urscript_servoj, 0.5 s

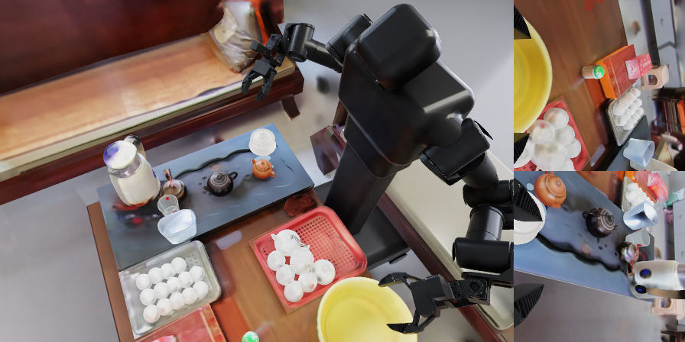R joints 35 -11 -55 -136 -5 49 75, 256 -440 249, 70 38 -61, 36 -92 -16, 70. L joints 38 9 58 -140 7 41 -69, 262 434 273, 76 -32 -57, -39 -92 -1, 94. Camera 636 484 1223, -22 -50 -83, -91 41 0
servoj([0.6147, -0.1910, -0.9681, -2.3670, -0.0876, 0.8536, 1.3173]) # right
rq_move(66) # right
servoj([0.6645, 0.1623, 1.0086, -2.4499, 0.1234, 0.7121, -1.2046]) # left
rq_move(0) # left

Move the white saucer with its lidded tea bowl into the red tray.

servoj([0.5073, -0.5364, -0.7205, -1.8323, -0.2548, 1.3022, 1.4422]) # right
rq_move(220) # right
